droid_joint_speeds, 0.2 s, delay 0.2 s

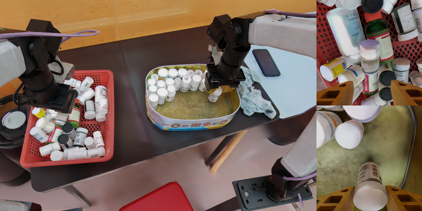R joints 15 105 74 -61 0 18, 313 -226 76, -2 0 -100, -5 -100 0, 32. L joints -14 88 66 -61 -4 4, 280 248 121, 13 4 -99, -31 -95 -8, 40. Camera -59 78 640, 50 -16 -85, -17 -98 8

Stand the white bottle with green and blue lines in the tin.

[0.00, 0.04, -0.09, 0.13, 0.00, 0.00, 0.82, 0.05, 0.04, -0.33, 0.43, -0.01, 0.07, 0.57]
